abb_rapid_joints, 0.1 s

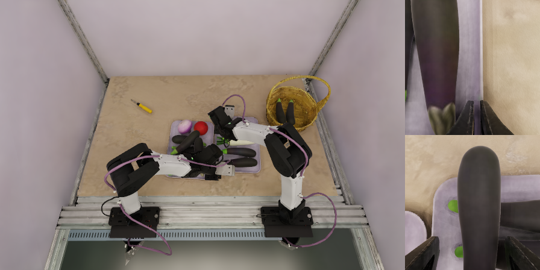R joints 39 112 71 -18 27 37, 406 -78 57, 63 -7 -77, -11 -99 0, 59. L joints -59 102 47 3 9 37, 193 -59 20, 18 -59 -79, -96 6 -27, 9. Camera -158 18 954, 49 1 -87, 0 -100 -1
T_ROB_R: MoveAbsJ [38.6,112.5,71.1,-17.8,26.6,37.0], vmax, fine, tool0;
T_ROB_R: g_MoveTo 58.9;
T_ROB_L: MoveAbsJ [-59.4,102.5,47.0,3.0,8.8,37.0], vmax, fine, tool0;
T_ROB_L: g_MoveTo 8.9;

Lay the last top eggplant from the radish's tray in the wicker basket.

T_ROB_R: MoveAbsJ [37.3,114.1,71.4,-16.2,26.4,36.7], vmax, fine, tool0;
T_ROB_R: g_MoveTo 59.6;
T_ROB_L: MoveAbsJ [-59.1,102.8,47.0,1.2,9.7,37.4], vmax, fine, tool0;
T_ROB_L: g_MoveTo 3.5;
